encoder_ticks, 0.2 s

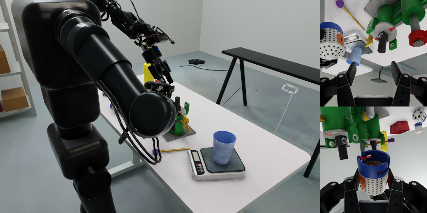R joints 16 -47 24 110 -131 -14 -1, 303 -95 212, 57 78 -27, -78 61 11, 51. L joints -93 10 14 -81 63 -25 7, 383 -54 244, 21 -57 -80, 83 54 -16, 67. Camera -171 -833 652, 48 73 -48, 84 -55 0
2226,1508,2323,3300,558,1892,2032,51,992,2166,2207,1124,2765,1760,2124,67

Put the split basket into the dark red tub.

2254,1586,2313,3305,538,1954,1980,10,953,2248,2150,1030,2513,1672,2256,68
